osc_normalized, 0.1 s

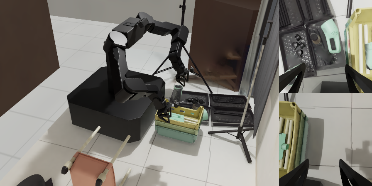R 500 -240 297, 47 9 -88, 16 -99 -1, 56. L 470 214 298, 46 0 -89, -2 -100 -1, 76. Base. Camera 888 -1525 1403, -35 75 -56, 91 42 0

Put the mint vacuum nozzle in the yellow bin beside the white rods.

done
